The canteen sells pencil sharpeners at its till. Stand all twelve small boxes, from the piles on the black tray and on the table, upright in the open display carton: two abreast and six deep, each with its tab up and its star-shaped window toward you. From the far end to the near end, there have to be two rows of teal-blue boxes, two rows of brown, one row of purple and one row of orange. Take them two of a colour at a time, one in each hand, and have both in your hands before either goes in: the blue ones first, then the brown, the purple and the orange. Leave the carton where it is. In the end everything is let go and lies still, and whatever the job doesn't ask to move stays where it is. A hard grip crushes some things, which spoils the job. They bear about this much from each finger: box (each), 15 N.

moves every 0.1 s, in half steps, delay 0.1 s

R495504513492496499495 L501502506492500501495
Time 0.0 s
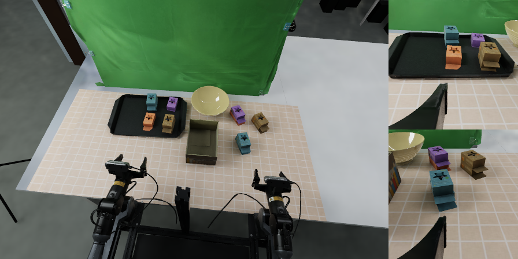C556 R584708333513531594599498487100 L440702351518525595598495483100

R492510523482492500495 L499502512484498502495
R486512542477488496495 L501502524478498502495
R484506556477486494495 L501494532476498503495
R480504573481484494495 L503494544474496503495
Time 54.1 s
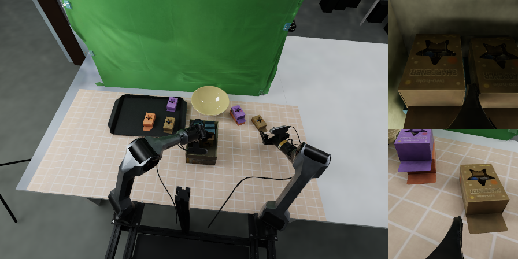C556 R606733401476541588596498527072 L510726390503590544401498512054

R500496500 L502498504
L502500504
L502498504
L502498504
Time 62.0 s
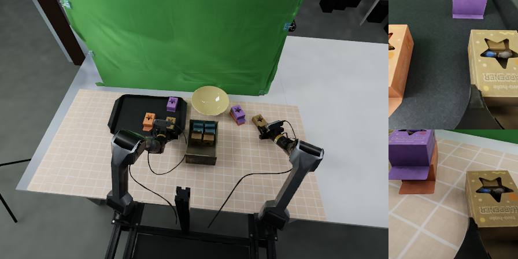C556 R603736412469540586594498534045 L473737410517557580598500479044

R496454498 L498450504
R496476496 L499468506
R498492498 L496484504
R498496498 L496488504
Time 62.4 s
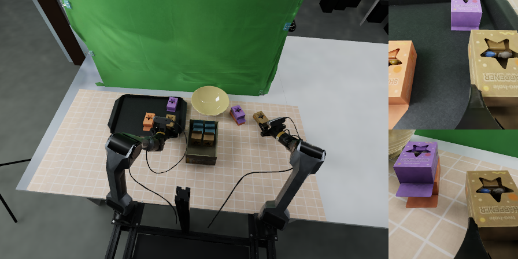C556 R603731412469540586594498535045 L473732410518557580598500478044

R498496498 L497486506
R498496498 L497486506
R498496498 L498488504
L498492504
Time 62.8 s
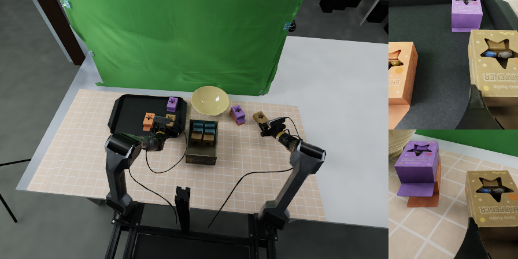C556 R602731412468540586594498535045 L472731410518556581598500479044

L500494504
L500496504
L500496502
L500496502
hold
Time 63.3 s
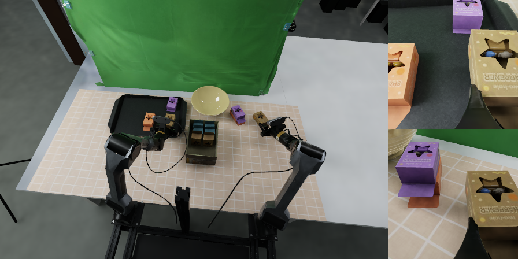C556 R602731412468540586593498536045 L472731410517556581598500479044

hold
hold
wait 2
R492490497500500486500 L502494496499510508500
R483482492501500472500 L505488489498522518500
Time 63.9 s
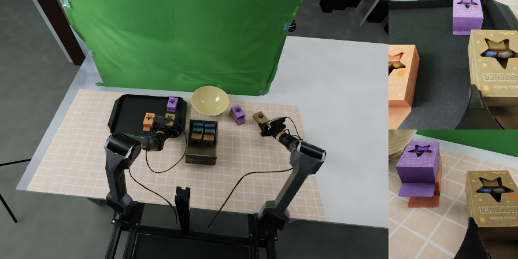C556 R602730411469541586593495535045 L472729411518555582597502478044

R473474489501496454500 L506484481498536532500
R464468488502494443500 L509486473497548545500
R458462484501490434500 L510484467498558557500
R456460481502488427500 L510482463501564562500
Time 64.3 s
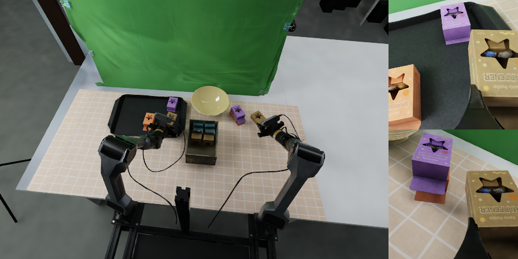C556 R595724409479549585585466541045 L473724408525558577586524454044

R447456476501482421500 L510478459504572570500
R441456474499478418500 L509474457506576576500
R432454471497474416500 L507470455511582583500
R428452470497470414500 L505470451514586591500
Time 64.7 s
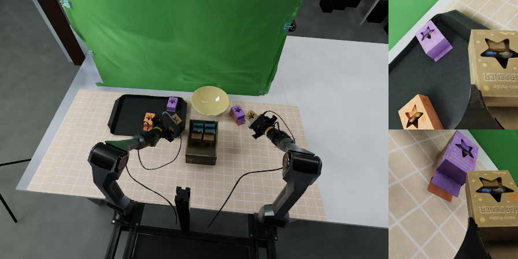C556 R586716405489555583558436550045 L475718403531564570550552431044

R424452464495464414500 L501468450516588595500
R419454461493460414500 L497468450519588599500
R415454457489458419500 L499468450521588600500
R413454457487452419500 L497468450521588600500
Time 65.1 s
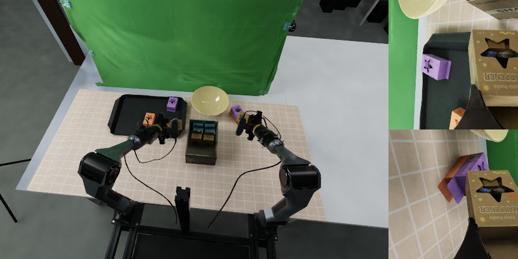C556 R572708399497560580508421560045 L476710396530571564481570431044

R409452456485448421500 L493468453521584598500
R406450454484446427500 L489466455521582598500
R406454452482442432500 L487468457520574592500
R406460452481440436500 L486470461520570590500
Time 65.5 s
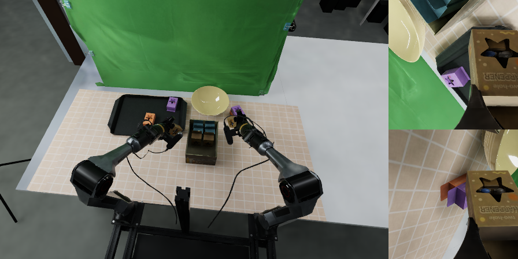C556 R556699391500568574456434561045 L476703389522575562422552465044

R408468450479440440500 L484472468519562582500
R410474450480440444500 L483474472516554577500
R416484451478440448500 L483478476513544567500
R418496451476442450500 L484482480513536559500
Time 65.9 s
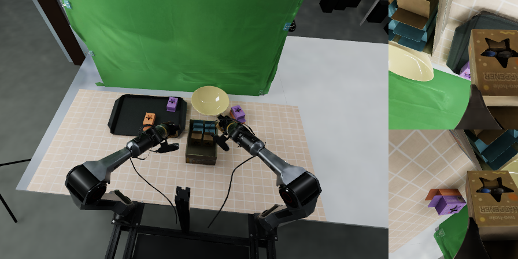C556 R541693383497575566420459544045 L476697384513575565402518500044

R427510454477446454500 L485492488508522539500
R433516457477450458500 L485498494503510524500
R444518464478456464500 L486502498499502512500
R452520469481462470500 L488504497499500510500
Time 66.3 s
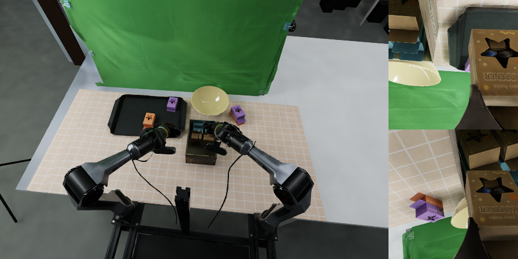C556 R529694377498583556403484520045 L476695383510574566401505510044

R470516479486476481500 L488504497499498508500
R485510490491488489500 L488506497499498508500
R492506497495496494500 L492504499499498506500
R494504499 L494504499
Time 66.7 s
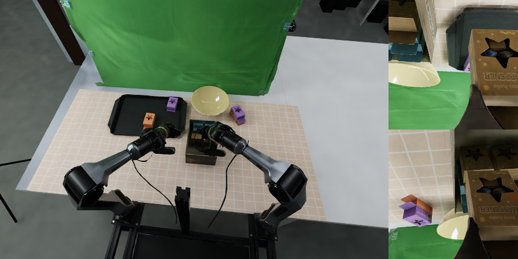C556 R526695375498586551401491511045 L475695383509574566401503510044

R494504499 L496502500
R496504500 L500502500
R496504500
hold
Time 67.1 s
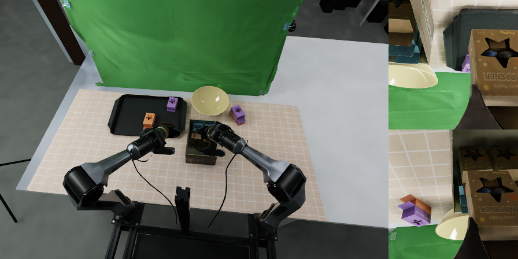C556 R525695375499586551401492511045 L475696383508574566401502510044

hold
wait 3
R500496500
R502494498
R502498498
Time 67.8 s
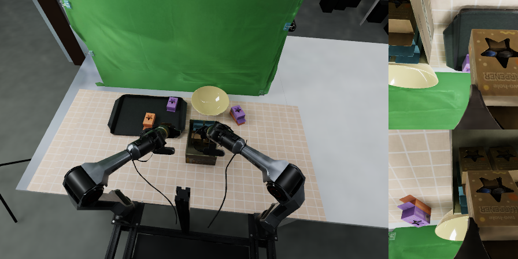C556 R525695375499586550401493511045 L475696383508574566401502510044

R500504500
R498522502498498500500
R498540502494498499500
R498570504489498495500
R497588506487498493500
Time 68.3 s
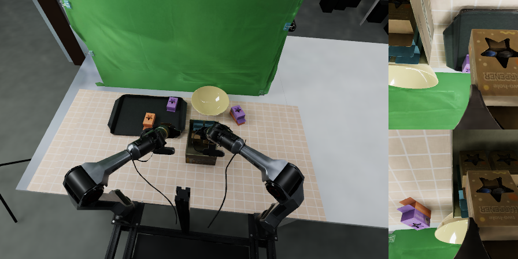C556 R524700374500588548401494510045 L475696383508575566401502510044

R499596510487500493500
R501596512487500493500
R504584514490502497500
R506574513492502499500
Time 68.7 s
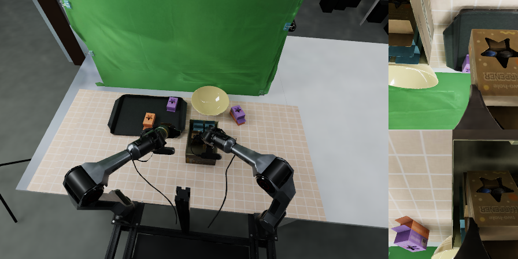C556 R524716376504591540400500509045 L475696383508575566401501510044

R506556517498502498500
R506544519
R506530519
R510518521504502500500
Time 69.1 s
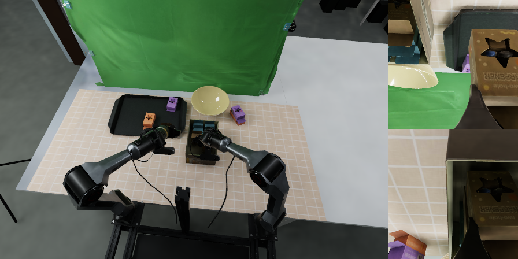C556 R524723378504592539400501509045 L475696383508575566401501510044

R510510521
R508504519
R506508515
R504510514
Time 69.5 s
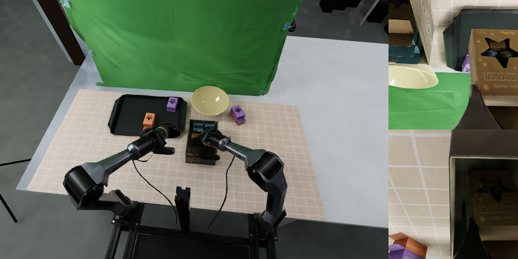C556 R525725380505592539400502509045 L475696383508575566401502510044

R503506512
R503504512
R503500510504502502514
R501496508504502502509
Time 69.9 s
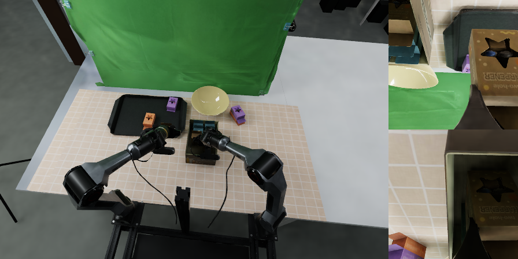C556 R524725380505592539400501509051 L475696383508575566401502510044

R501498508
R501498508
R501484508506500499500
R503470508510500499500
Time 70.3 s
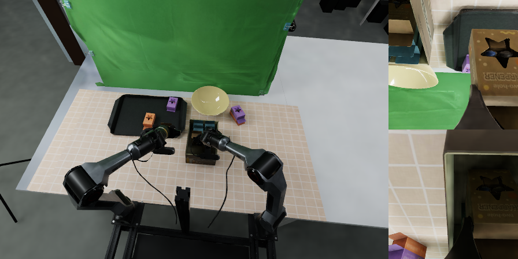C556 R524724381505591540400501510054 L475696383508575566401501510044

R503448510519502504500
R503428512525504509500
R516426516528514517500 L526496497500502496500
R528436519527522525500 L552492494497504490500
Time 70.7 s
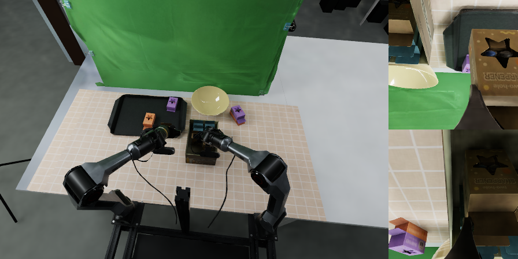C556 R525715382503587549401496512054 L476696383508575566401502510044

R539452530526534537500 L579490489494504485500
R549460539525544548500 L593492486492504483500
R562472548525554560519 L601500483490502483500
R566480551524560568519 L601504483490500485500
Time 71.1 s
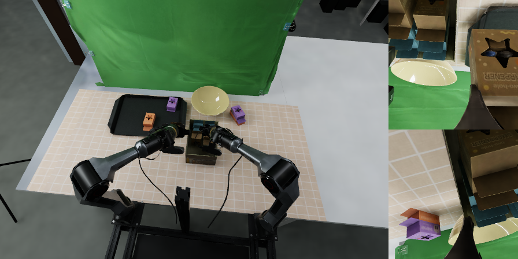C556 R532709387496579561410471532063 L490694382516575564401509515044

R570490553519566578509 L591514484489500489500
R572498554515568585500 L581520485489498493500
R574506554512570595500 L559536489490498503500
R576512552509570602500 L542548493491496511500
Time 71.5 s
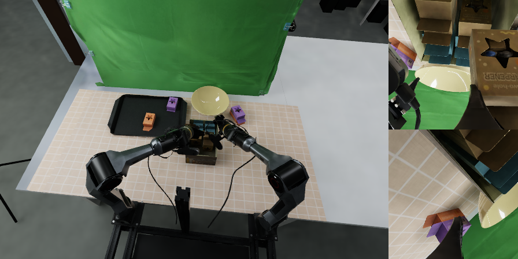C556 R544710396490570571450435558072 L505697380519577561402512515044

R576518550506568608500 L524566497492496519500
R576526548502568610500 L514578502492494521500
R575534546497564615500 L507584505494496519500
R573536542495562617500 L505586508494496515500
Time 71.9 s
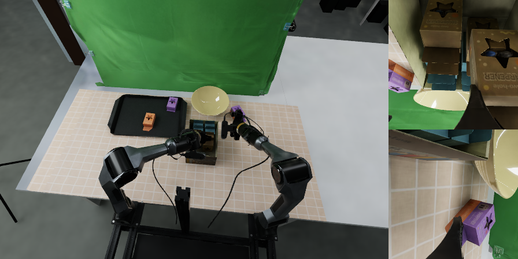C556 R557714405483560579520424562072 L509710379509582557401502513044

R568536535493556617500 L503576510495496511500
R566538529492550614500 L503570510495496507500
R559532524493542605500 L507554513
R553530520495536599500 L508540515
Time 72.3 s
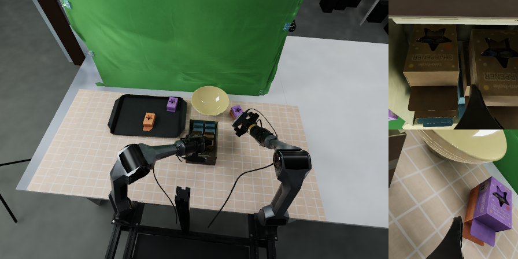C556 R569721411476549584577457547072 L509722381502584554401495510044

R542524516495528585500 L506524515
R535520510496522575500 L504512518504500496500
R519508506499512548500 L504504516
R506496501501504526500 L504500514
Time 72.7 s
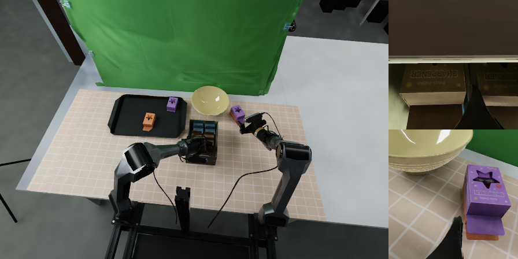C556 R576726414472542586594495533072 L510725382502583555401495511044

R498490500503500510500 L501506510
R498490500505498506500 L501512508
R498490500504498504500 L501508508
R498490500 L501506506
